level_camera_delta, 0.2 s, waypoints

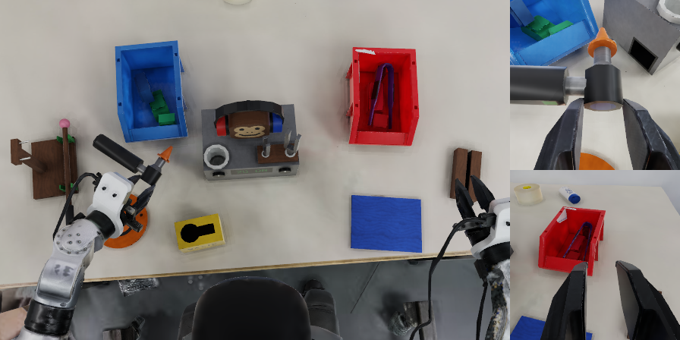R 324 741 175, -18 26 95, 98 2 18, 20. L -195 846 202, 46 54 71, 84 0 -54, 28. Camera 922, 0 97 26, 100 0 0

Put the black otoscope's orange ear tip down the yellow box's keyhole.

R500500499500500500500 L507511488495505502486
